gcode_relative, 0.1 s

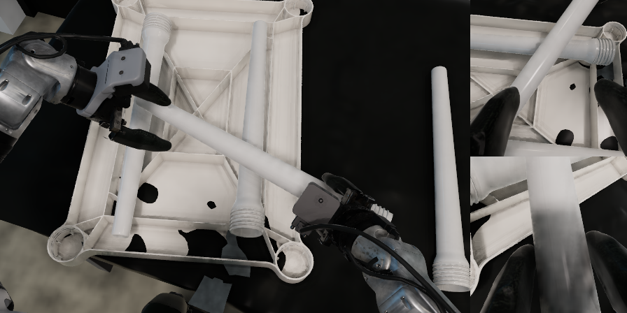R 329 -80 123, 56 49 -67, 81 -15 57, 38. L 325 159 196, 24 -70 -67, -92 -39 8, 59. Camera 89 -38 714, 39 15 -91, 35 -94 0

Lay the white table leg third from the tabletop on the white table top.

T1 G91 G1 X-2.1 Y5.1 Z0.6 A0.0 B-1.4 C2.5 S0.0
T2 G91 G1 X-4.3 Y-5.6 Z-2.9 A0.6 B0.0 C-2.3 S60.3
